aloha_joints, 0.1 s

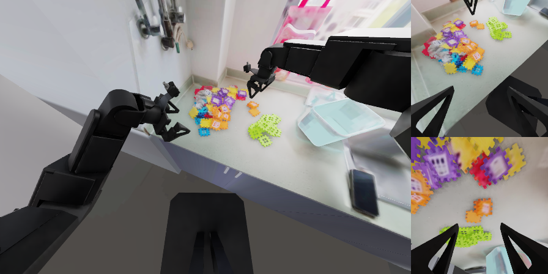R joints -81 24 101 -43 -89 21 76, 710 -235 93, -5 -3 -100, 65 -76 -1, 77. L joints 19 -31 -19 120 56 -22 -79, 469 107 164, 33 -63 -70, -89 -46 0, 99. Torso joints 41. Base. Camera 218 23 482, 51 0 -86, 1 -100 1
[0.328, -0.539, -0.330, 2.094, 0.986, -0.385, -1.387, 0.99, -1.408, 0.417, 1.760, -0.747, -1.554, 0.360, 1.327, 0.77, 0.041, 0.000, 0.000, 0.000]

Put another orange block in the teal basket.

[0.328, -0.539, -0.330, 2.094, 0.986, -0.386, -1.387, 0.99, -1.409, 0.427, 1.761, -0.772, -1.554, 0.354, 1.327, 0.78, 0.041, 0.007, -0.002, 0.000]
